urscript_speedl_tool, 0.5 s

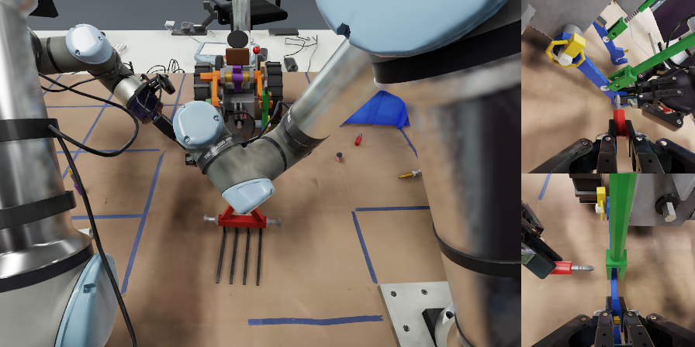R -106 527 568, -4 81 59, 100 -1 8, 11. L -185 495 607, 73 50 -46, 4 -70 -71, 14. Camera 562, 1 70 71, 100 -1 0

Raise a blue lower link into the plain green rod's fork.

speedl(in_tool([0.008, 0.002, -0.017, 0.02, -0.14, 0.00]), a=5) # right
rq_move(255) # right
speedl(in_tool([0.000, 0.000, 0.000, 0.00, 0.00, 0.00]), a=5) # left
rq_move(255) # left
